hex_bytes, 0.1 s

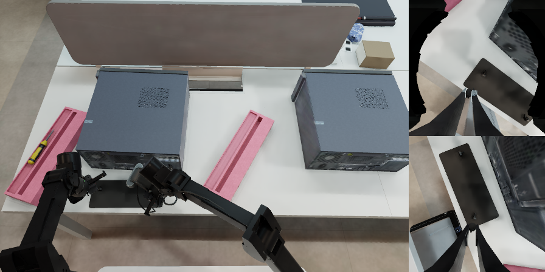R -170 906 307, -45 88 18, 38 1 92, 13. L -396 917 311, -14 97 20, 82 0 58, 13. Camera 999, 1 86 50, 100 -1 0

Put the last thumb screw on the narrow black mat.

84B7C788C81180E7E4FFF7BE8098AA8047FE80DFFF
